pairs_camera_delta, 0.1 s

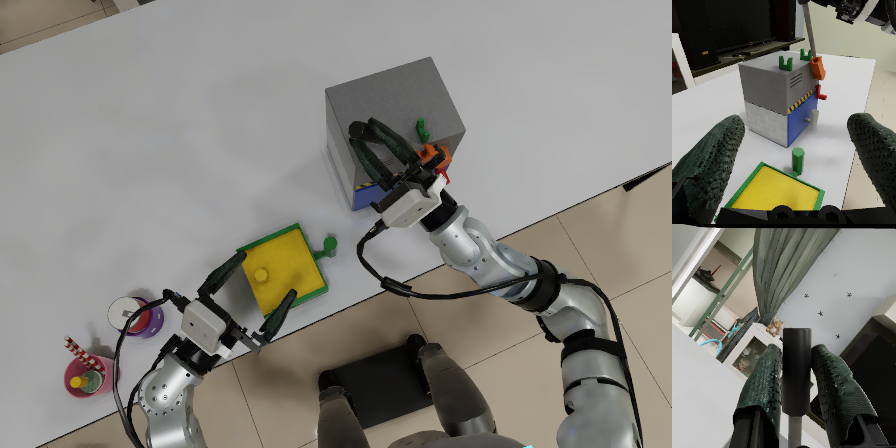R 36 -104 575, -68 -72 -9, 67 -58 -46, 20. L -94 71 640, 59 -75 30, 80 57 -17, 74. Camera 869, 0 -29 -96

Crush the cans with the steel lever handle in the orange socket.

R: position x=-12 y=+0 z=+0 rotation rx=+2.8 ry=+7.3 rz=-1.7 grip=-20 | L: position x=+0 y=+0 z=+0 rotation rx=+0.0 ry=+0.1 rz=-0.1 grip=+1
